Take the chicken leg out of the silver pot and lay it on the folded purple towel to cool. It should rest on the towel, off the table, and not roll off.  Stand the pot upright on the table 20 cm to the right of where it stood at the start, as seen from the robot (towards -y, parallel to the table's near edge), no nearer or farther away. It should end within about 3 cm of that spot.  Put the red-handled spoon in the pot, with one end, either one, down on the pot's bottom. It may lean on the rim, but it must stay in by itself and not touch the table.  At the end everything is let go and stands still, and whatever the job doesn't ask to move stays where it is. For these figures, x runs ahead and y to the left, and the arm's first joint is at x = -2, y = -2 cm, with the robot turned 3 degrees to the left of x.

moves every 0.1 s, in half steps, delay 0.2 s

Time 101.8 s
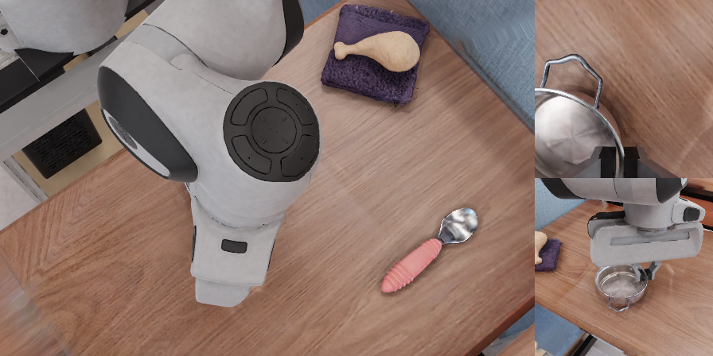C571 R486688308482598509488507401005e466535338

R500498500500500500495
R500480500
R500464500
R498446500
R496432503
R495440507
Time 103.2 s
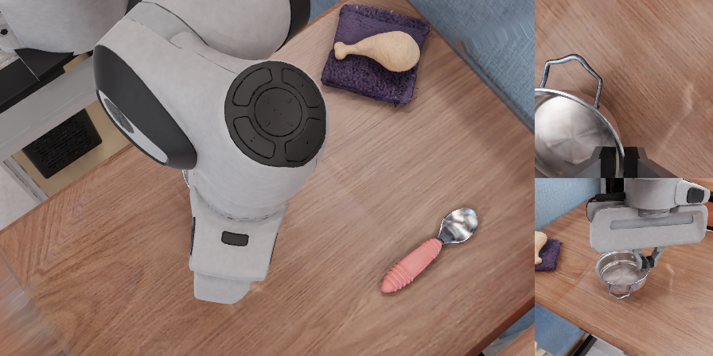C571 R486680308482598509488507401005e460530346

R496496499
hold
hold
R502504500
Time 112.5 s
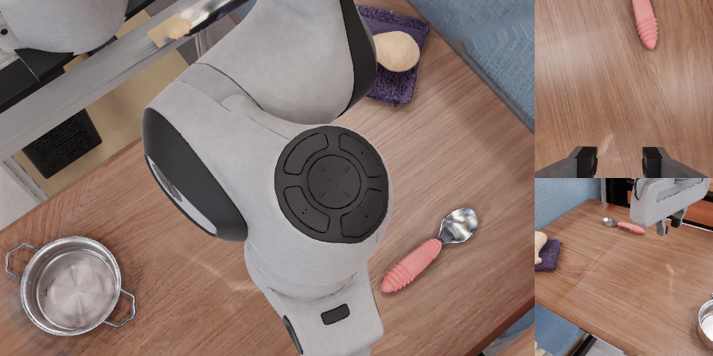C571 R504675287493600500541503409036e462533340

R575504514508482497500
R579504516508480497500
R589504517506478497500
R573504515506482499500
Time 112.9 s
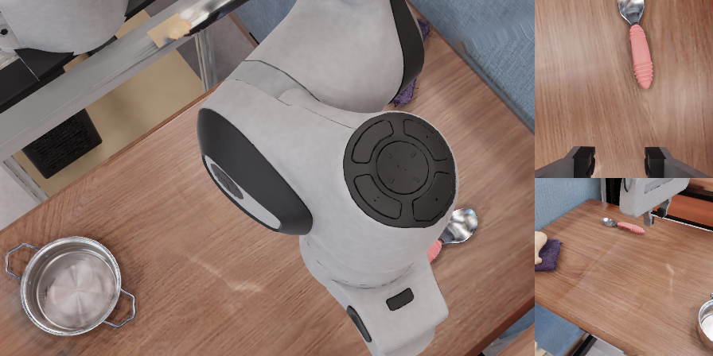C571 R515675289495600500549502413036e466534339

R573514515506482499500
R566520514506482499500
R564524512506482499500
R558524511506482499500
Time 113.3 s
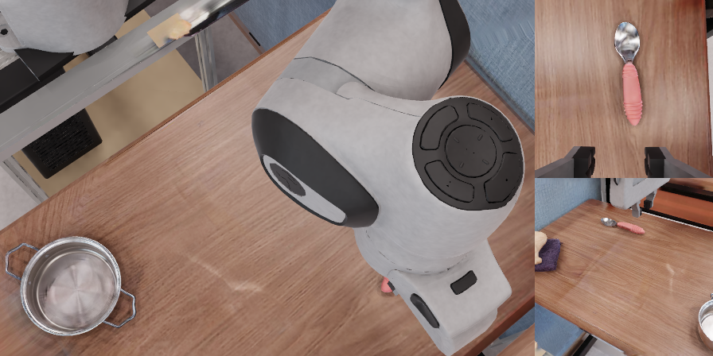C571 R527675292497600499557501418036e470537338

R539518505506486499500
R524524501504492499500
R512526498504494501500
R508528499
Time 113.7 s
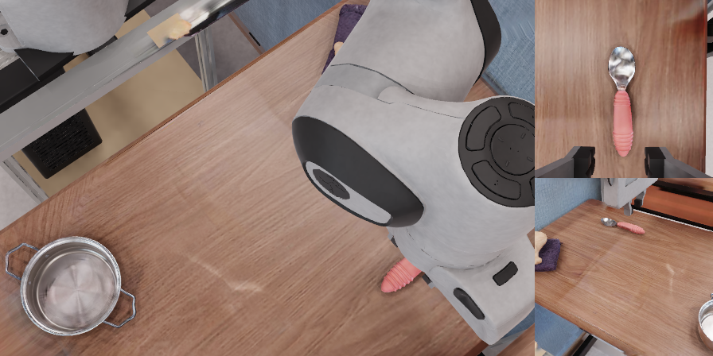C571 R533678293498600501562502421036e474540336

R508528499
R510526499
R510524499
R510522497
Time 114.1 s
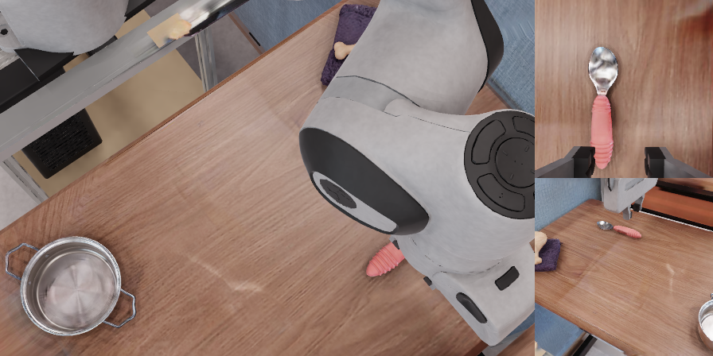C571 R534682294497600502562504422036e475542334

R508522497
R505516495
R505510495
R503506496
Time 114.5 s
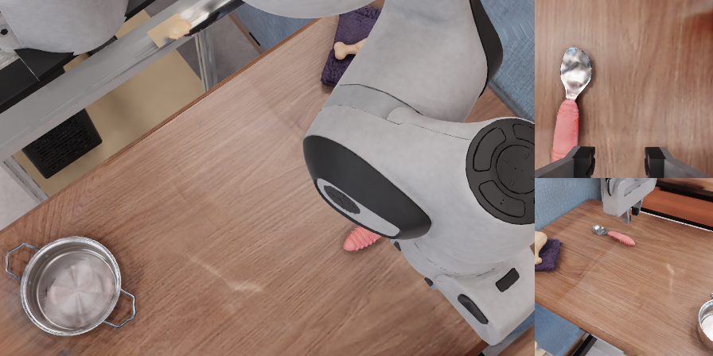C571 R535685294497600502563504422036e477543332

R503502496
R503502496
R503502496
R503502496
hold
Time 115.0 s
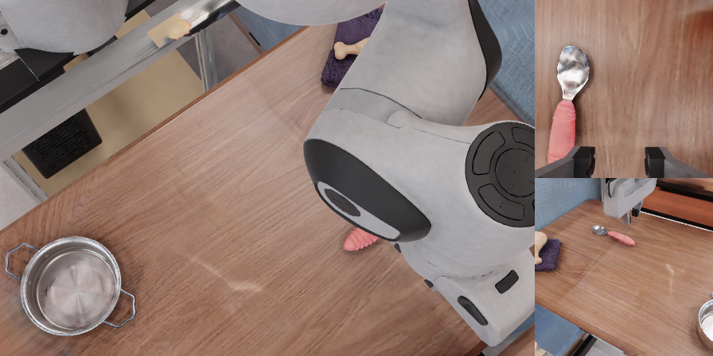C571 R535685294497600502563504423036e477544332

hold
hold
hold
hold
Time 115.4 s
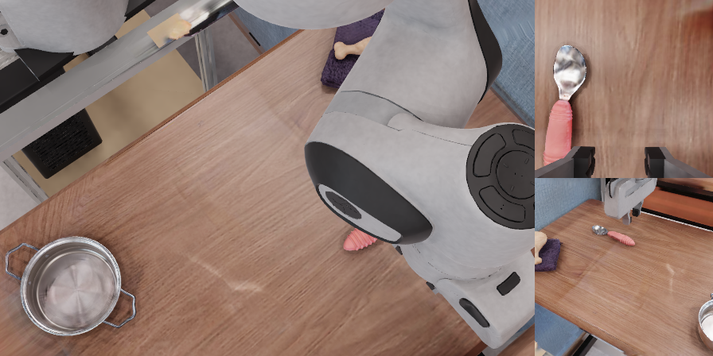C571 R535685293497600502563503423036e478544332

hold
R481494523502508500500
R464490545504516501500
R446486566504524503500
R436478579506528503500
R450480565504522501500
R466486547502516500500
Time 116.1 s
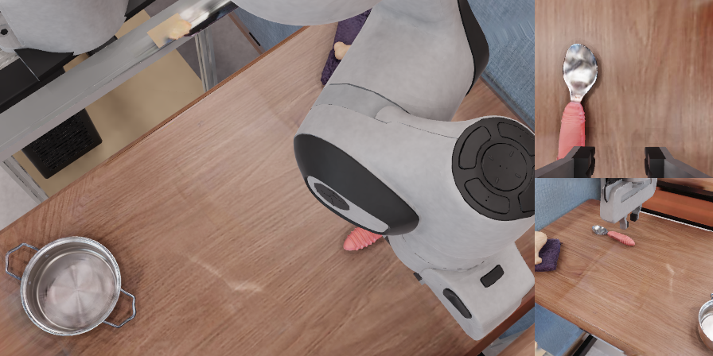C571 R531687298496600504557506418036e477543333

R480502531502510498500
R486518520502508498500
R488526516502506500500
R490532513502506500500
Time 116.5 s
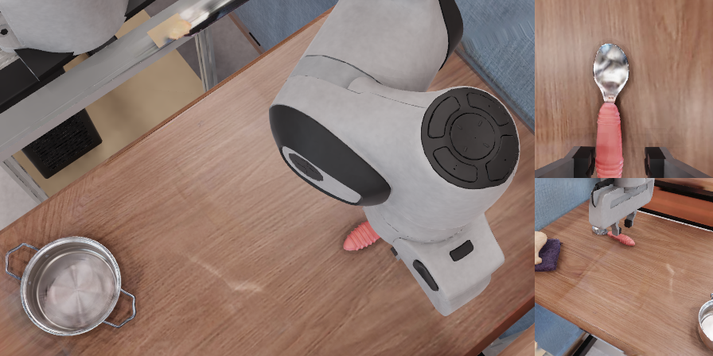C571 R527687303496600505554506416036e476542334

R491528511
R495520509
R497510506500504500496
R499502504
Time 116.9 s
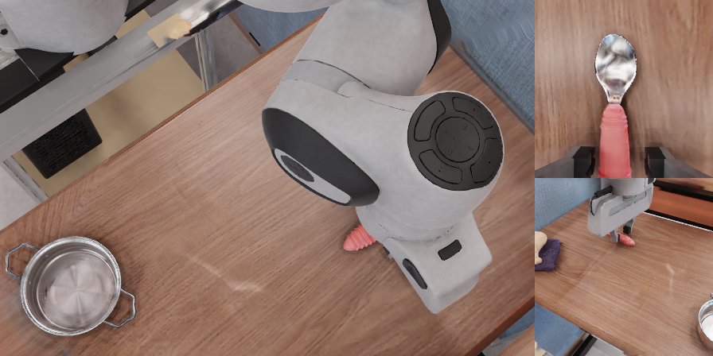C571 R526691304496600505553507416036e478544333

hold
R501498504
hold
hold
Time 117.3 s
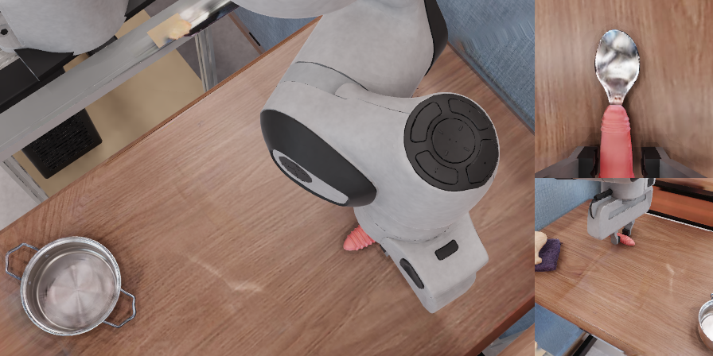C571 R526692304496600505553507415031e479544333

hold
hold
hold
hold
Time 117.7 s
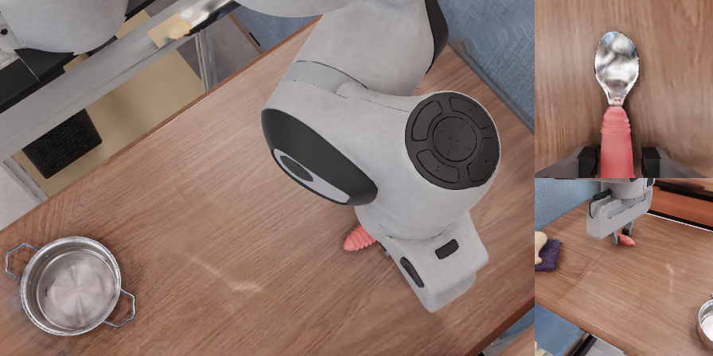C571 R526692304496600505552507415031e479544333

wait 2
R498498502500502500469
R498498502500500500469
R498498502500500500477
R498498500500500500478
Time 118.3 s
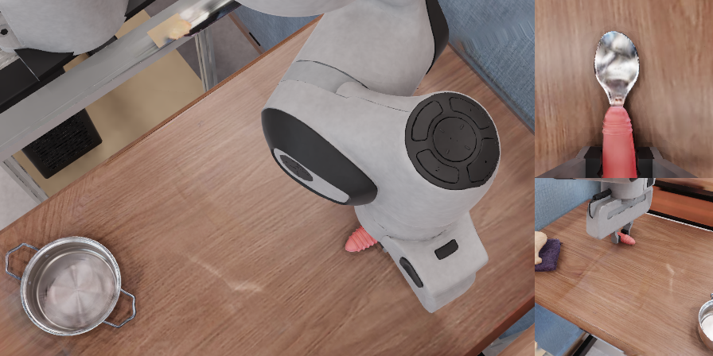C571 R526692305496600505552507415022e478544333

R498498500500500500478
R498472500
R498448500
R498424502
R497408504
R493424505
R488448504
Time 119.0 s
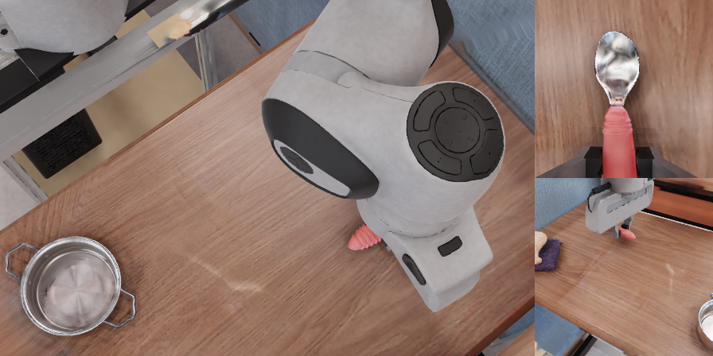C571 R527686304497600504550505414022e476541336

R486474502504496503490
R486490502504496503490
R490496501504496503490
R494496499
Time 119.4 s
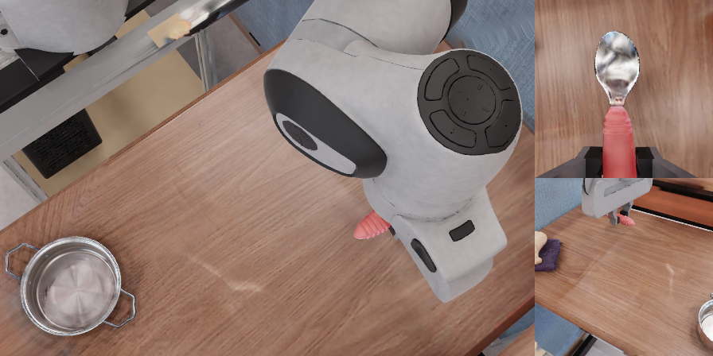C571 R527680305497600504551505414022e472537340

R498496498
R502496498
R504496499
R504498499
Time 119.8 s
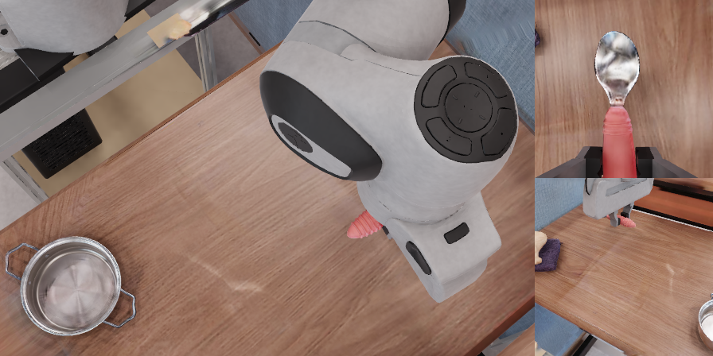C571 R526679305496600505551507414022e471536340

hold
hold
hold
hold
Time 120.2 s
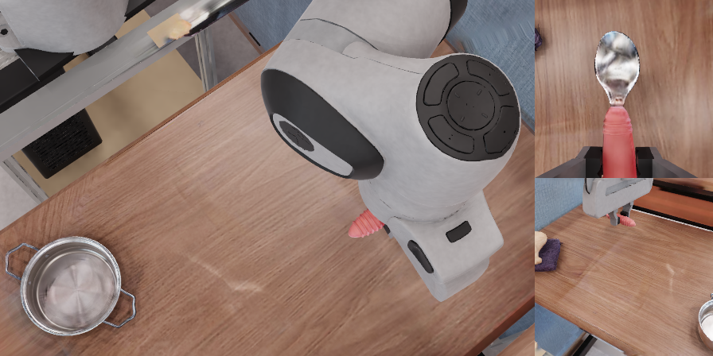C571 R526679305496600505552507415022e470536340

R475500493501500496490
R450500486503500494490
R421498482505500491490
R405496480504500487490
R399494483504500485490
R399494487502500486490
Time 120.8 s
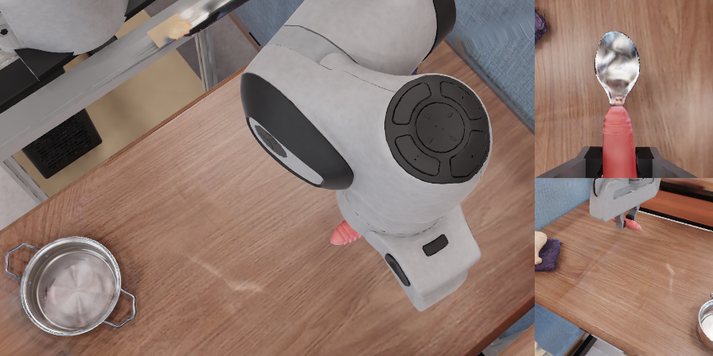C571 R518679302498600509552509415022e467535339

R399492487502500486490
R401492487500500486490
R430492493498500488490
R428494491499500490490
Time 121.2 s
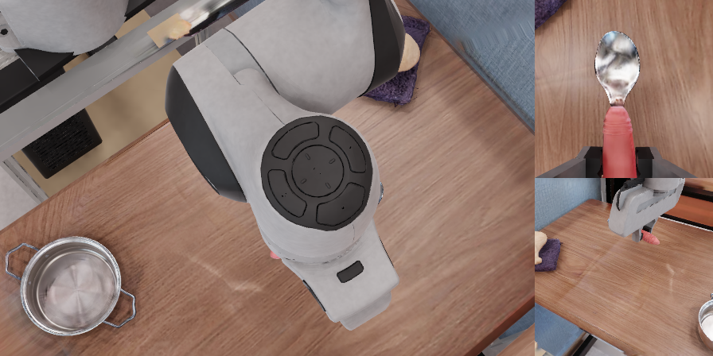C571 R503679299504599514552510415022e459533338

R426494491499500490490
R414494487498498488490
R403494484500500488490
R397494483501500490490
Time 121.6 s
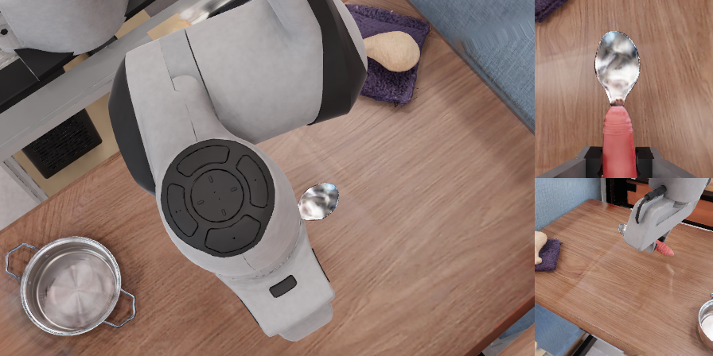C571 R493678297510598516552509415022e453532338

R397494483503500490490
R428494491501498494490
R430494493503498492490
R429494493503498492490
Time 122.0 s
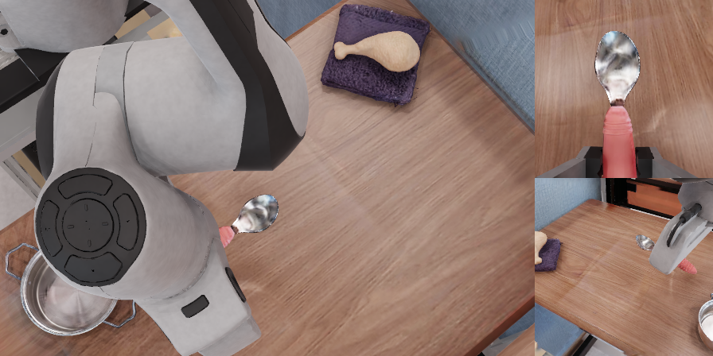C571 R478678294515597518552507415022e448531339

R416492491505500491490
R403492486505500491490
R397494483505500489490
R401494483505500489490
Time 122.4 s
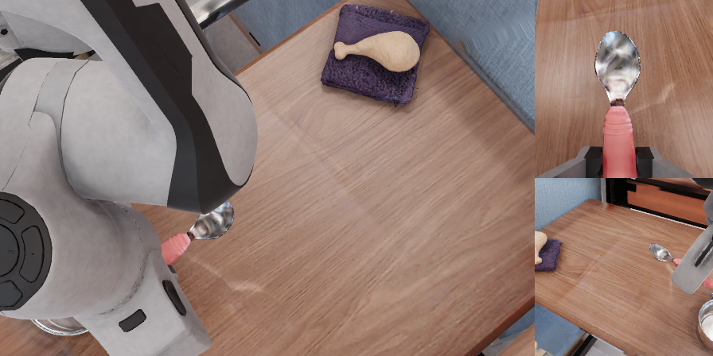C571 R468677292519596520553507416022e443530339

R429496485503500492490
R446512485503500494490
R458526487
R464536489503500496490
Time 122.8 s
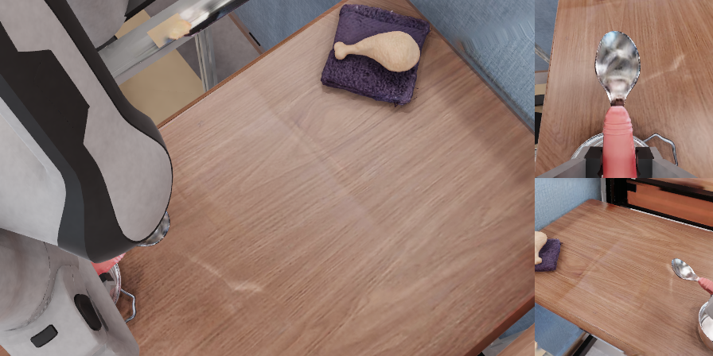C571 R455677291524595522553506415022e439530339

R473536491
R481542492
R487544492
R491544491
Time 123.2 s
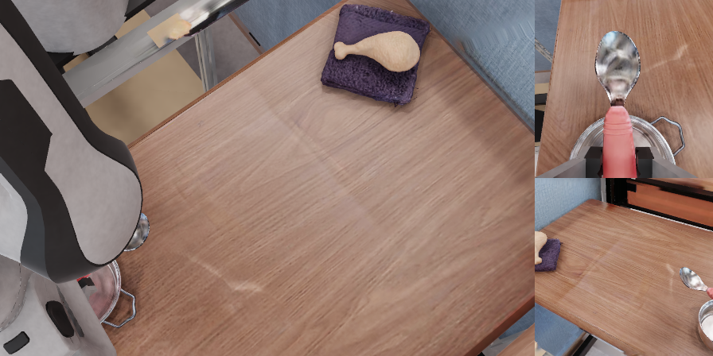C571 R451680290526594523553506415022e437531336

R491544491
R489542491
R489542491
R489538491
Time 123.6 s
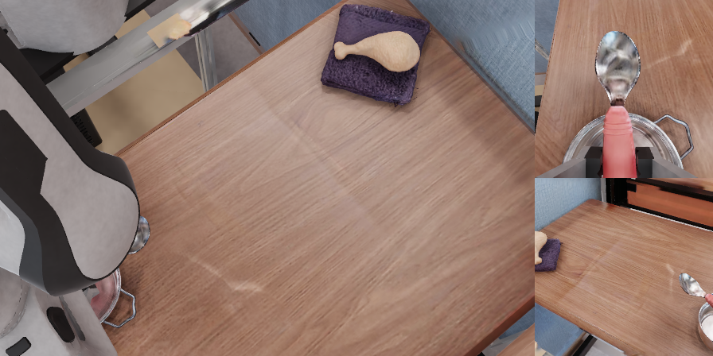C571 R452683290527593524553507415022e435533333

R489536491
R489532491
R489528491
R487524492
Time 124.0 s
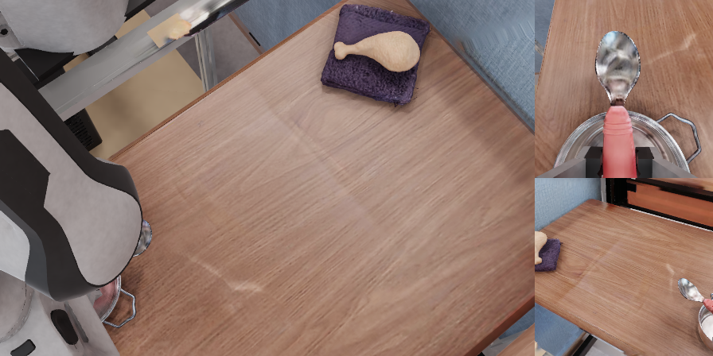C571 R452685290527593524553507415022e435535330

R487520492
R487518492
R489518491
R491518495
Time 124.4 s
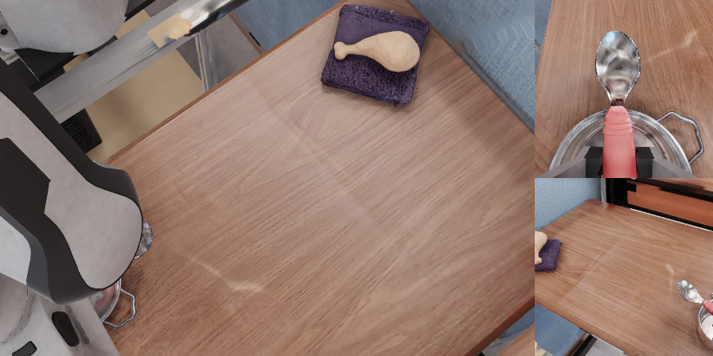C571 R451686290527593524553506415022e434536329

R496514497
R498508498
hold
hold
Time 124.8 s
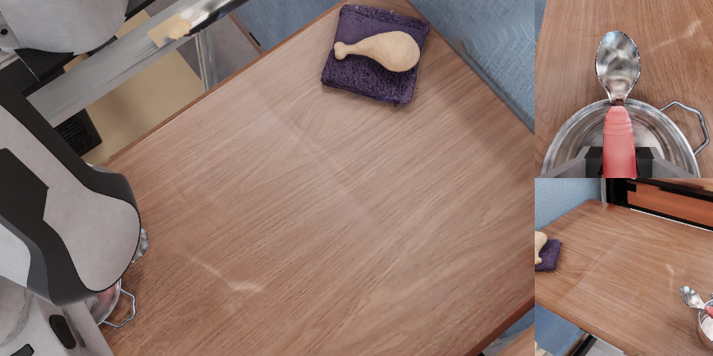C571 R450688289526594523553506416022e433537327

R502496500
R502496502
R502496502
R502496502
R500496502
R500496502
R500496502
R500496502
R500496502
R498496502
R498496502
R498496502
R498498502
R499498504
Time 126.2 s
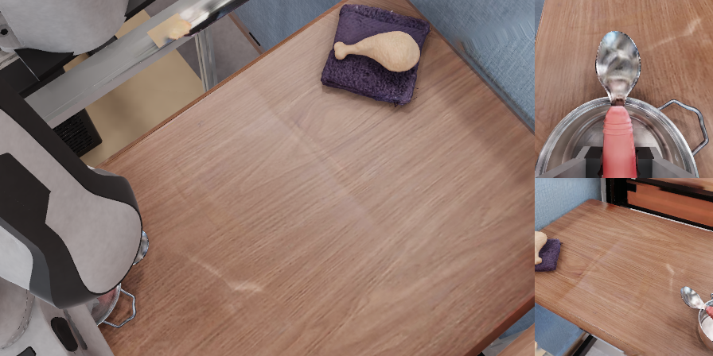C571 R450688289526594523554506416022e433537326

hold
hold
hold
R502500500500500500514
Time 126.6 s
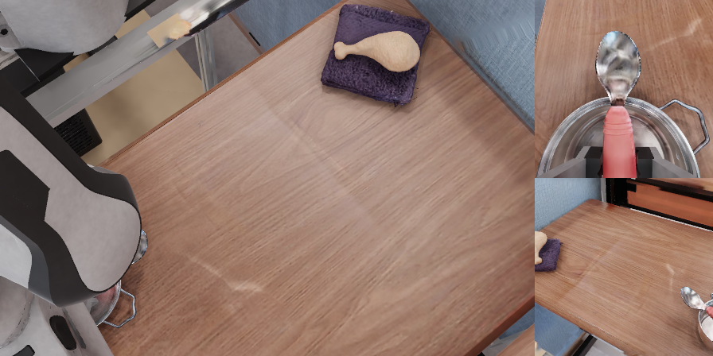C571 R450688289526594523553506416022e433537327

R502500500500500500513
R502500500500500500513
hold
hold
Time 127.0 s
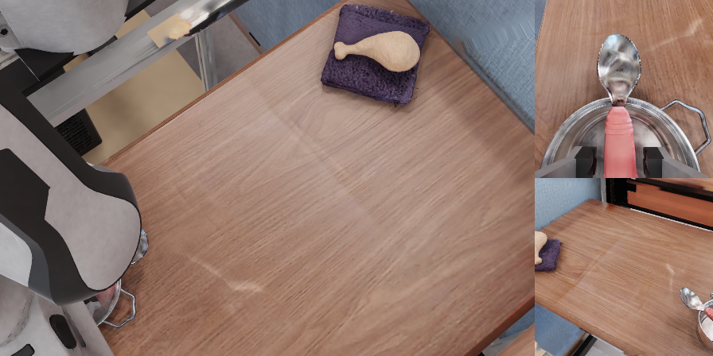C571 R450688289526594523554506416036e433537327

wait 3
R497480496
R495460495
R493438493
R489420493
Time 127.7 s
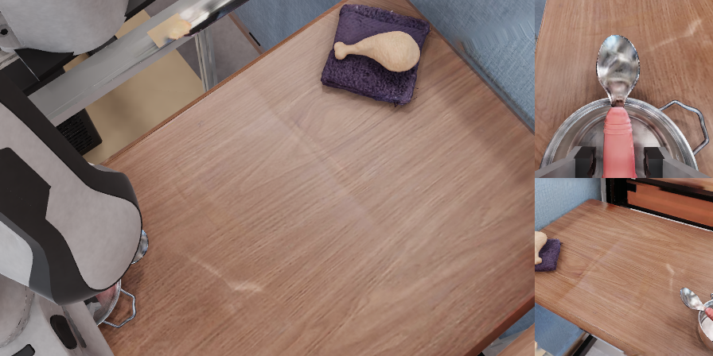C571 R450687289526594523553506416034e434536329

R485402494
R481390494
R479394497500498502540
R480402499500498502540
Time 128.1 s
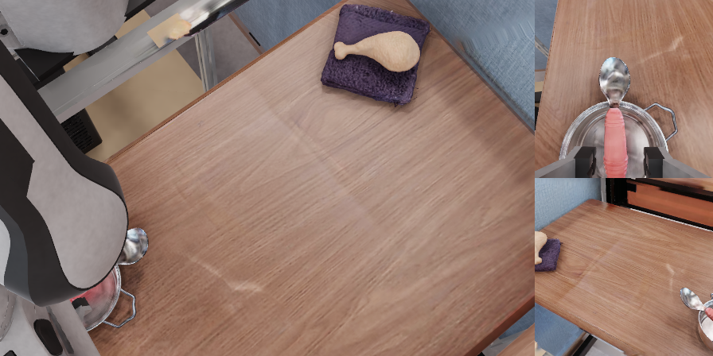C571 R450676286526594523553505415034e437531338

R482434504502498502529
R485464508502500502508
R487488510
R489500509
